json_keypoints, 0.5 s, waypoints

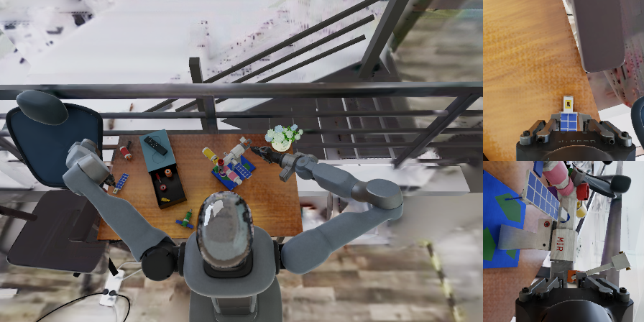R 549 -101 197, 56 76 -33, 16 30 94, 18. L 433 607 60, -5 -3 -100, 32 95 -4, 27. Camera -157 -35 1370, 48 -1 -88, -2 -100 0
{"right": {"points": [481.8, -192.3, 237.0, 545.6, -106.8, 178.9, 551.7, -95.4, 214.9]}, "left": {"points": [439.0, 610.1, 180.0, 440.0, 629.3, 59.2, 425.1, 584.6, 61.2]}}

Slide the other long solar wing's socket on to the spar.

{"right": {"points": [481.9, -192.5, 237.0, 545.7, -107.0, 178.7, 551.9, -95.6, 215.1]}, "left": {"points": [435.2, 608.8, 136.6, 436.4, 629.1, 15.9, 420.8, 583.3, 17.8]}}
